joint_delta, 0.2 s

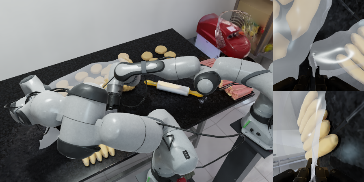R joints 40 87 24 -26 33 100 -19, 363 404 56, -68 51 -53, 42 -32 -85, 10. L joints -96 -49 125 -106 41 113 62, 453 628 59, -22 -17 -96, -77 -58 27, 9. Camera -327 629 1057, 61 -34 -72, -49 -87 0

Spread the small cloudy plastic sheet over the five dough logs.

R500500500500500500500490 L500501500499500500500491
